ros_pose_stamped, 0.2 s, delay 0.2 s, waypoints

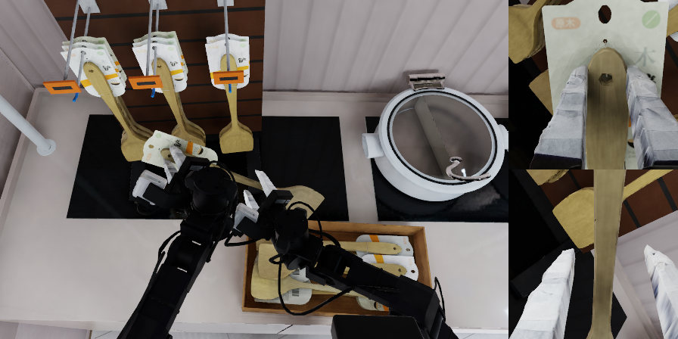R 381 176 286, 84 48 -23, 48 -49 73, 50. L 397 335 381, 80 55 -24, 54 -48 69, 25. Camera 72 161 1042, 42 2 -91, 3 -100 0
right_pose: {position: {x: 0.3813, y: 0.1760, z: 0.2862}, orientation: {x: 0.609, y: 0.494, z: 0.613, w: 0.100}}
right_gripper: {position: 0.0497}
left_pose: {position: {x: 0.3974, y: 0.3348, z: 0.3813}, orientation: {x: 0.603, y: 0.505, z: 0.615, w: 0.056}}
left_gripper: {position: 0.0253}

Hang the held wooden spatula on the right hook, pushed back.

right_pose: {position: {x: 0.3533, y: 0.1197, z: 0.3189}, orientation: {x: 0.600, y: 0.528, z: 0.600, w: 0.030}}
right_gripper: {position: 0.0501}
left_pose: {position: {x: 0.3856, y: 0.3305, z: 0.4160}, orientation: {x: 0.579, y: 0.482, z: 0.652, w: 0.085}}
left_gripper: {position: 0.0000}
